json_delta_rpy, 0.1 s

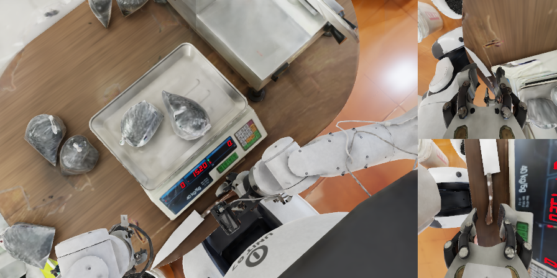R 189 -37 36, 9 54 -84, 100 -6 7, 46. L 260 199 132, 0 0 -100, 94 -35 0, 38. Camera 225 -1 875, 14 -12 -98, -65 -76 0

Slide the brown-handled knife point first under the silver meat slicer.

{"right": {"position": {"x": 0.4, "y": 1.0, "z": -2.3}}}
